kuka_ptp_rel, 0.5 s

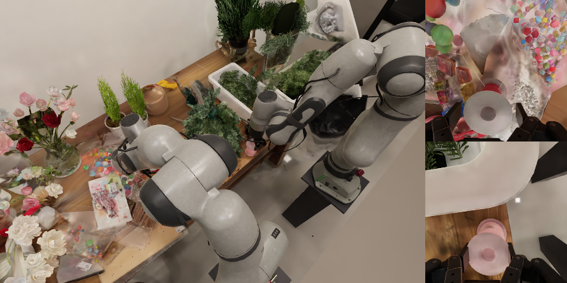R joints 13 0 13 -160 1 160 125, 348 -137 68, 0 0 -100, -98 18 0, 56. L joints 7 25 -7 -118 5 142 -32, 585 302 72, -1 -1 -100, 46 -89 0, 81. Camera 37 413 1049, 40 -35 -85, -67 -74 0

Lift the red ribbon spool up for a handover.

R: PTP_REL {A1 -0.03, A2 0.69, A3 -0.08, A4 0.10, A5 -0.01, A6 0.53, A7 -0.19}
R: GRIP(81.6)
L: PTP_REL {A1 0.07, A2 0.06, A3 -0.03, A4 0.19, A5 -0.05, A6 -0.04, A7 0.05}
L: GRIP(20.3)
